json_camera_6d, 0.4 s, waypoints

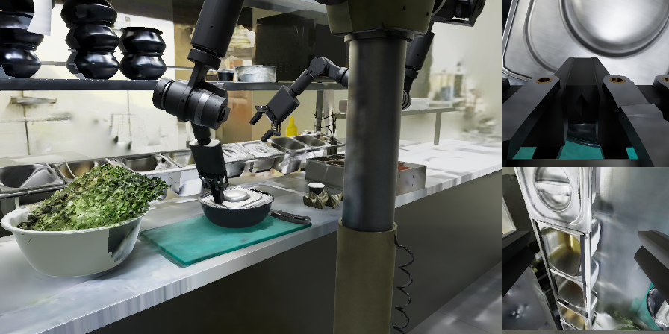R 24 -135 1538, -62 64 44, 48 76 -43, 76. L -100 97 1256, 17 84 51, 89 9 -45, 0. Camera 444, 0 -98 -19
{"right": {"position": [0.024, -0.135, 1.538], "rotation": [0.619, 0.058, 0.784, 0.478, 0.763, -0.434], "gripper": 0.076}, "left": {"position": [-0.100, 0.097, 1.256], "rotation": [0.424, -0.531, 0.734, 0.890, 0.092, -0.447], "gripper": 0.000}}

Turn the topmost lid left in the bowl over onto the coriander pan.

{"right": {"position": [0.023, -0.136, 1.540], "rotation": [0.619, 0.056, 0.783, 0.481, 0.761, -0.435], "gripper": 0.077}, "left": {"position": [-0.099, 0.098, 1.254], "rotation": [0.418, -0.532, 0.737, 0.893, 0.091, -0.441], "gripper": 0.000}}
